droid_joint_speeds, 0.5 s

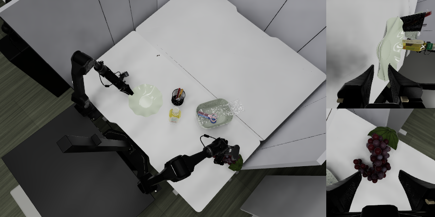R joints -12 120 -87 -16 52 50, 426 -463 106, 17 -27 -95, -83 -55 1, 92. L joints 15 113 -32 -81 56 74, 268 202 49, 23 -78 -58, 17 -55 82, 34. Camera 77 -315 1392, 20 21 -96, 75 -66 1

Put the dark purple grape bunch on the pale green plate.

[0.00, 0.00, 0.00, 0.00, 0.00, 0.00, 0.07, 0.00, -0.01, 0.00, 0.00, 0.00, 0.00, 0.66]
